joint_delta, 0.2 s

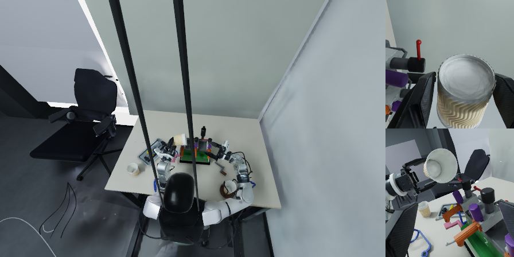R joints -57 -76 28 12 94 23 54, 334 -110 300, 35 93 6, 91 -32 -25, 82. L joints -45 1 2 -38 -93 -7 66, 353 98 310, 98 -18 10, -7 15 99, 55. Camera -124 -46 1026, 63 4 -77, 9 -100 2

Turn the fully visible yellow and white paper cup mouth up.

R600629460362623373335501 L491493487498509504501498
